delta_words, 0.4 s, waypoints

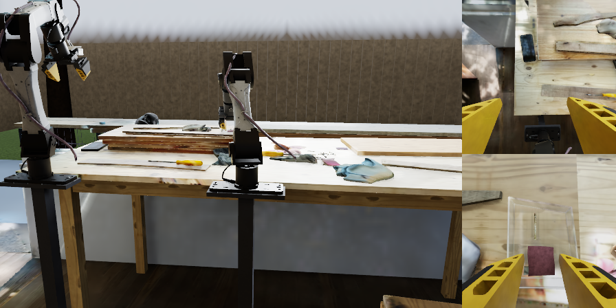R 4 235 1539, 5 87 49, 100 -1 -9, 48. L -574 21 1331, 8 88 46, 99 -2 -13, 94. Camera 326, 0 22 97, 100 0 0

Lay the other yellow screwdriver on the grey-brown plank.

R left 1 up 54 away 14 tipaway 4 ccw 1 tipleft 1 open 1 L right 0 tipaway 0
